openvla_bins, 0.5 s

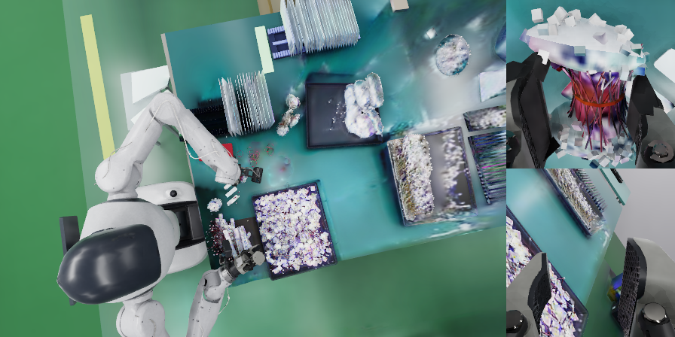R 28 335 1129, 80 -60 -5, 27 43 -86, 39. L -67 40 1313, 15 12 98, -17 98 -10, 39. Camera 1373, 0 -12 -99

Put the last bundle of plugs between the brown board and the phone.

128 128 128 128 128 128 84 78 141 127 128 130 174 69
